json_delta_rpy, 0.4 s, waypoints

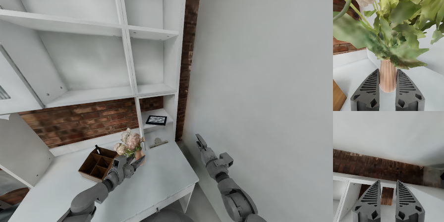R 501 -195 240, 99 13 -9, -7 -18 -98, 58. L 462 206 118, 86 -33 -38, -33 -94 6, 63. Base. Camera 48 24 716, 87 -1 -49, 0 -100 1

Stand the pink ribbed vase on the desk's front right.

{"right": {"position": {"x": 1.0, "y": -1.0, "z": 0.9}, "rotation": {"roll": 0.0, "pitch": -0.1, "yaw": -0.1}, "grip": 0.50}, "left": {"position": {"x": 19.6, "y": -130.1, "z": -20.0}, "rotation": {"roll": 1.4, "pitch": -1.9, "yaw": -5.6}, "grip": 0.18}, "base": {"forward": -0.2, "left": -0.1, "turn_left": 0.0}}
